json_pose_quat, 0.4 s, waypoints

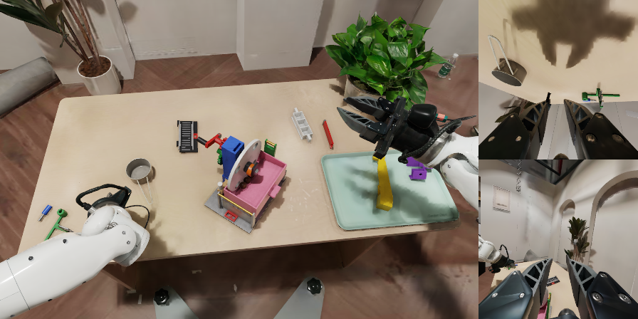R 492 -221 342, 50 86 10, 86 -51 8, 23. L 424 350 87, 56 47 -69, -76 62 -20, 23. Camera 83 16 816, 53 -2 -85, -5 -100 0
{"right": {"position": [0.492, -0.221, 0.342], "rotation": [0.345, -0.567, -0.356, -0.658], "gripper": 0.023}, "left": {"position": [0.424, 0.350, 0.087], "rotation": [0.386, -0.429, 0.812, 0.082], "gripper": 0.023}}

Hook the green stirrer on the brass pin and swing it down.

{"right": {"position": [0.492, -0.220, 0.343], "rotation": [0.345, -0.567, -0.357, -0.657], "gripper": 0.024}, "left": {"position": [0.388, 0.395, 0.084], "rotation": [0.363, -0.480, 0.784, 0.154], "gripper": 0.024}}
